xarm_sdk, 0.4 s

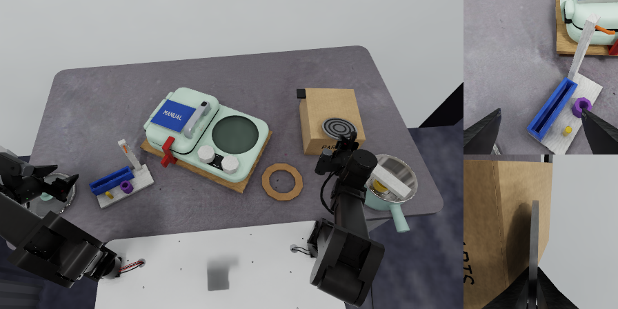R 294 -420 139, 94 -21 -26, 26 -5 96, 6. L 222 387 199, 69 -38 -61, -48 -88 0, 71. Camera -146 -44 865, 50 -3 -87, -9 -100 -1
right.set_servo_cartesian([294.2, -420.0, 138.9, 105.3, 0.2, 77.5])
right.set_gripper_position(60)
left.set_servo_cartesian([221.7, 387.4, 199.1, -179.8, -52.1, -28.7])
left.set_gripper_position(690)

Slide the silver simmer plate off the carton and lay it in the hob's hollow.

right.set_servo_cartesian([294.4, -421.0, 161.0, 105.3, 0.1, 77.1])
right.set_gripper_position(0)
left.set_servo_cartesian([221.7, 387.7, 199.1, -179.7, -52.0, -28.7])
left.set_gripper_position(698)
